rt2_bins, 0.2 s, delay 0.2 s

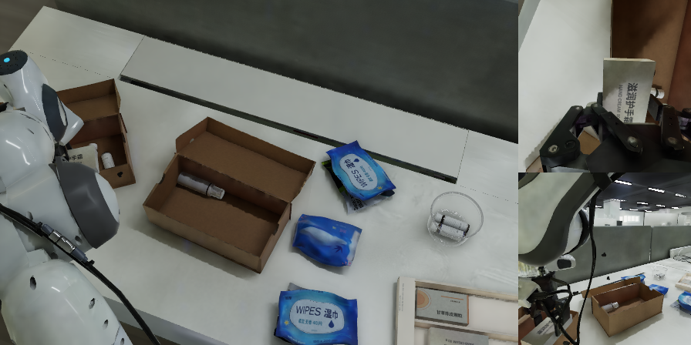R 482 475 124, 0 -3 -100, 83 56 -2, 62. Camera -11 -160 1253, 47 17 -86, 34 -94 0

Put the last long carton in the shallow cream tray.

0 128 105 128 127 127 128 185
